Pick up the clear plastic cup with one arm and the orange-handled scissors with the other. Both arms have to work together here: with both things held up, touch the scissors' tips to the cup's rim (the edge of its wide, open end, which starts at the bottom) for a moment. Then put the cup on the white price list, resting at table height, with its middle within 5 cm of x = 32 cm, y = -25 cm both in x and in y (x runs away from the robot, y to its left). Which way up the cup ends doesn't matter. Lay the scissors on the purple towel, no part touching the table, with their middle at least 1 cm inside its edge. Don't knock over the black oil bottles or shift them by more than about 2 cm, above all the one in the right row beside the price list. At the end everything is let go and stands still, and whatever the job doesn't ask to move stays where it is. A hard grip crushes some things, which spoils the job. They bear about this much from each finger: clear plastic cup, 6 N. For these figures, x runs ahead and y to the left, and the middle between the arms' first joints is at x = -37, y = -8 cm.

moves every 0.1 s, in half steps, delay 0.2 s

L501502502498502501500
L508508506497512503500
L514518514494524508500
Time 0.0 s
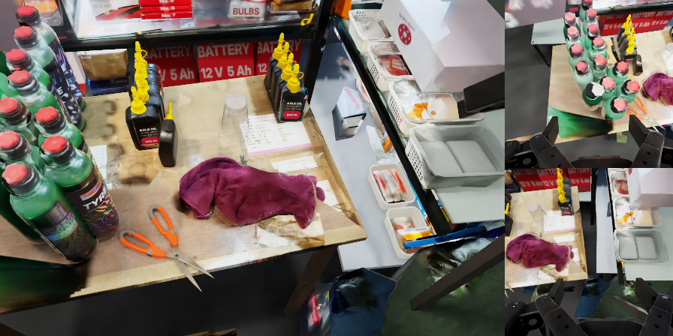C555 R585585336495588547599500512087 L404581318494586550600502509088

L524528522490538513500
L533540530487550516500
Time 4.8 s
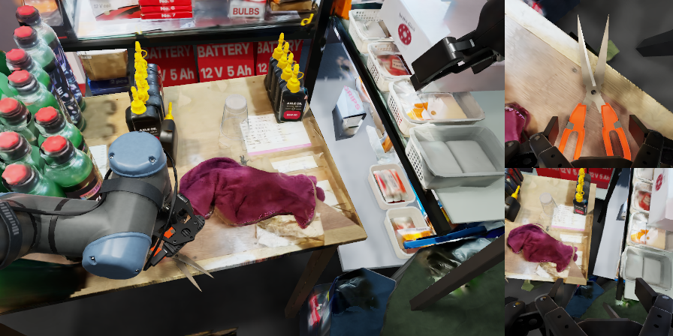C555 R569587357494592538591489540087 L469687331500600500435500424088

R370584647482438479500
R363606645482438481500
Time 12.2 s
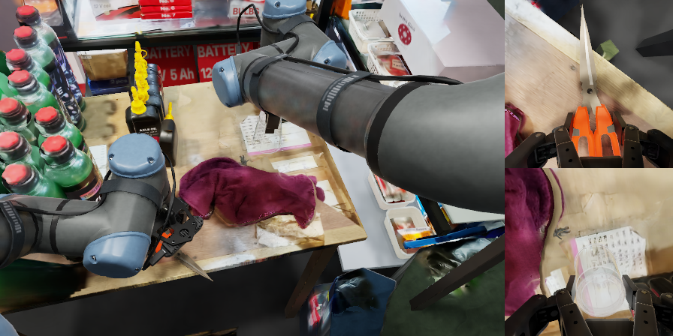C555 R524673406500600500498500600060 L468690332500600499435499424053

hold
hold
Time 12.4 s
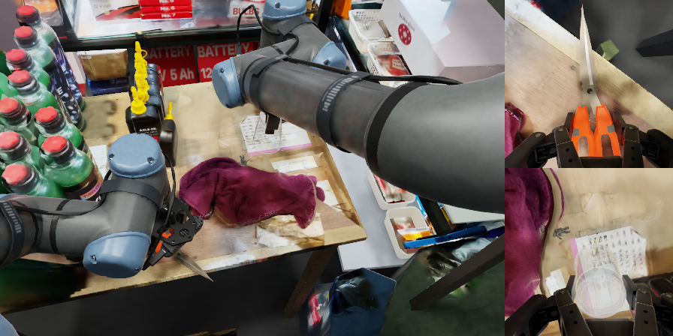C555 R524673406500600500498500600060 L468690332500600499435499424053

R502492499 L500492500
R502484499 L500482500
R500472500 L501472502
R500462503 L501468502
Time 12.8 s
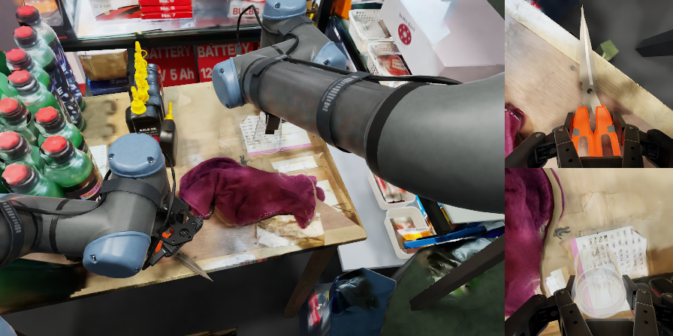C555 R524673405500600499498501600060 L468689332500600499435499424053

R500460503 L500468500
R500460503 L500466500
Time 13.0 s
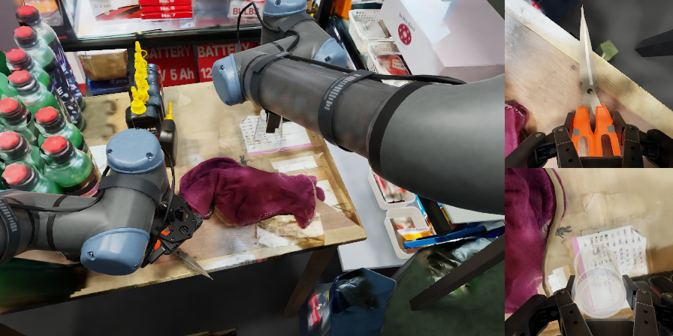C555 R524670405500600499498501600060 L468686332500600499435499424053

R500462503 L500468500
R500462503 L501468502
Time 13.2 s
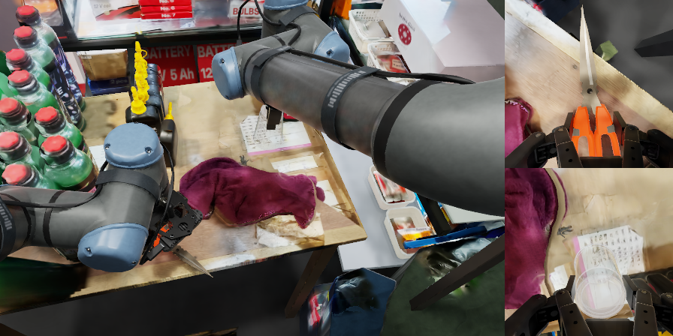C555 R524667405500600499498501600060 L468683332500600499435499424053

R498474501 L500480500
R498484501 L500490500
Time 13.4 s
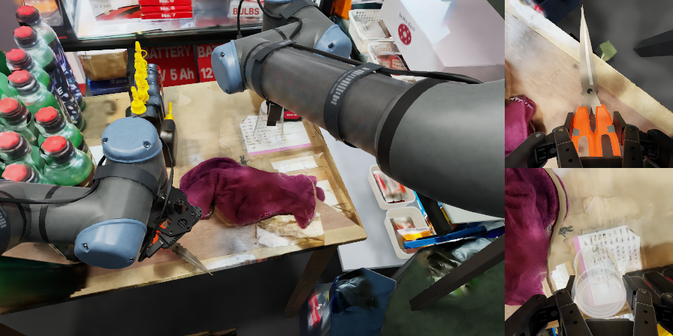C555 R525664405500600499498501600060 L468680332500600499435499424053

R498494501
R498494501
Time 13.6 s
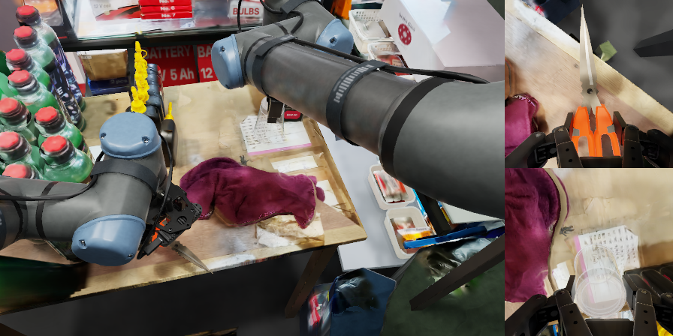C555 R524663406500600500498500600060 L468679332500600499435499424053

R498494501
R498496501
R500496500
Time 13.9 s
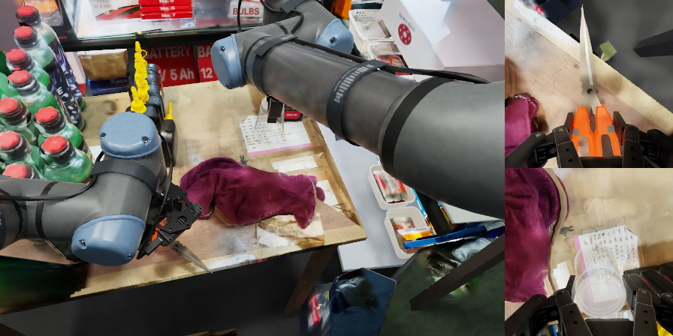C555 R524662406500600500498500600060 L468679332500600499435499424053

hold
hold
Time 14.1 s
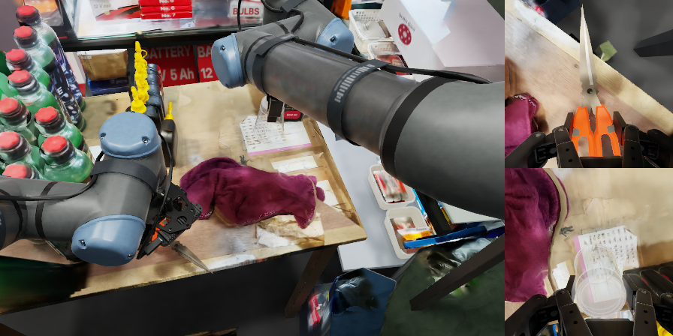C555 R524662406500600500498500600060 L468679332500600499435500424053

hold
hold
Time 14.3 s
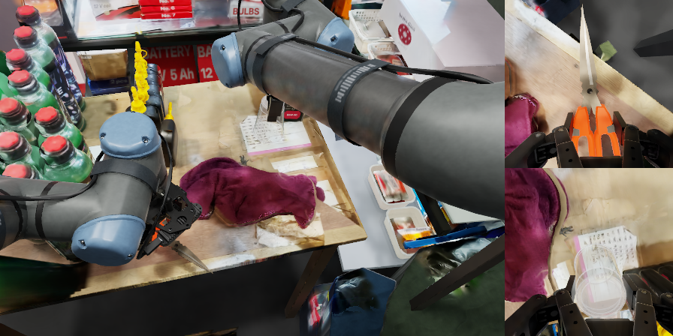C555 R524662406500600500498500600060 L468679332500600499435500424053

R508496491
R529482463
R556464424
